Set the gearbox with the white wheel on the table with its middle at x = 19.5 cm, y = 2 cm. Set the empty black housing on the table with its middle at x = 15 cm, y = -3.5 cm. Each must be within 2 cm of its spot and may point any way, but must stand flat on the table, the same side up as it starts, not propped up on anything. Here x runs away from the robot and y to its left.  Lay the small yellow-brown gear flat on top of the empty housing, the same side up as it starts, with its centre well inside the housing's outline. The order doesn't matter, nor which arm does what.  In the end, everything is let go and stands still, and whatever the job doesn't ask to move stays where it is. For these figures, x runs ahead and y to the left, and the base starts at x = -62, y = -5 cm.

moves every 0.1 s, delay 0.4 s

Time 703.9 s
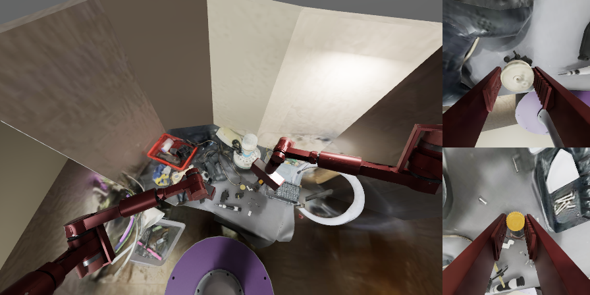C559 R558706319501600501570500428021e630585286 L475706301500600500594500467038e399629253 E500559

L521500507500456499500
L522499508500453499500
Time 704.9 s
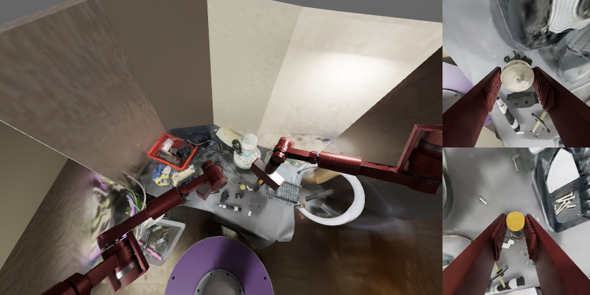C559 R558706319501600501570500428021e630585286 L491706309500600499533501595038e426631246 E500559

L502504501
L500504501e493496511
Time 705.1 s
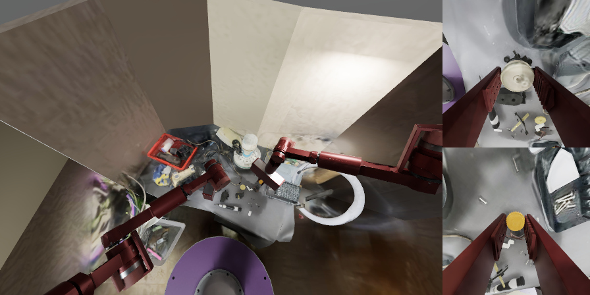C559 R558706319501600501570500428021e630585286 L492706310500600499517501599038e427631247 E500559

L500503501e491495513
L499502502
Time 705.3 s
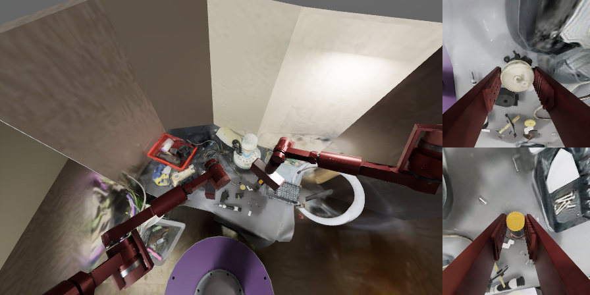C559 R558706319501600501570500428021e630585286 L493708310500600500512500599038e427630247 E500559

L500500501500500500514
L500500500500500500511
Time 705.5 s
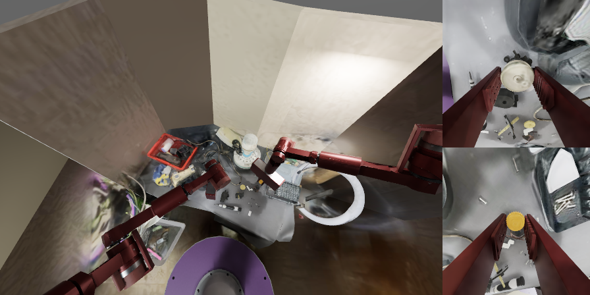C559 R558706319501600501570500428021e630585286 L494709309501600499512501599038e426630248 E500559

L500500501
hold
